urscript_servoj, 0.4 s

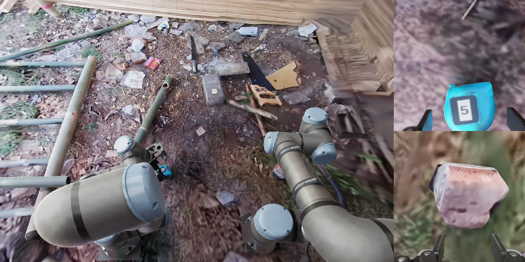R joints -96 -71 -137 -69 82 -63, 255 -481 128, -14 -13 -98, 84 -54 -5, 58. L joints -73 -79 -157 -35 70 81, 291 139 39, 9 -33 -94, -90 -43 7, 87. Camera -196 -3 1070, 57 -3 -82, -3 -100 1
servoj([-1.6683, -1.2406, -2.3895, -1.2119, 1.4273, -1.0924]) # right
rq_move(86) # right
servoj([-1.2659, -1.3730, -2.7430, -0.6086, 1.2190, 1.4106]) # left
rq_move(3) # left

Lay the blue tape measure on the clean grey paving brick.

rq_move(87) # right
servoj([-1.2929, -1.4763, -2.7605, -0.4787, 1.2182, 1.3815]) # left
rq_move(33) # left
